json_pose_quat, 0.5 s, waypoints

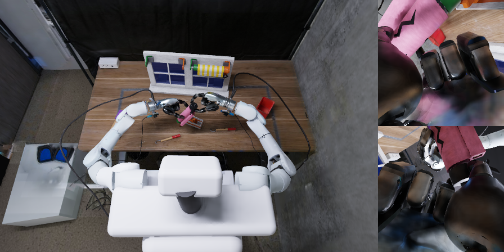R 457 -9 298, -34 88 -34, -86 -43 -27, 36, tips -24 -139 245, -24 -187 246, -5 -142 145, 21 -138 143, 37 -147 131. L 458 42 217, -50 -77 -39, 86 -46 -20, 40, tips -44 142 232, -45 194 230, -20 155 132, 0 156 130, 15 166 116. Camera -180 -10 1308, 46 2 -89, 2 -100 -2
{"right": {"position": [0.457, -0.009, 0.298], "rotation": [0.389, -0.735, 0.362, 0.420], "gripper": 0.036, "thumb": [-0.024, -0.139, 0.245], "index": [-0.024, -0.187, 0.246], "middle": [-0.005, -0.142, 0.145], "ring": [0.021, -0.138, 0.143], "little": [0.037, -0.147, 0.131]}, "left": {"position": [0.458, 0.042, 0.217], "rotation": [0.210, 0.685, 0.473, -0.512], "gripper": 0.040, "thumb": [-0.044, 0.142, 0.232], "index": [-0.045, 0.194, 0.230], "middle": [-0.020, 0.155, 0.132], "ring": [0.000, 0.156, 0.130], "little": [0.015, 0.166, 0.116]}}

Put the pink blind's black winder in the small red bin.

{"right": {"position": [0.456, -0.027, 0.330], "rotation": [0.389, -0.736, 0.362, 0.419], "gripper": 0.013, "index": [-0.024, -0.188, 0.246]}, "left": {"position": [0.458, 0.042, 0.216], "rotation": [0.209, 0.686, 0.472, -0.513], "gripper": 0.015}}
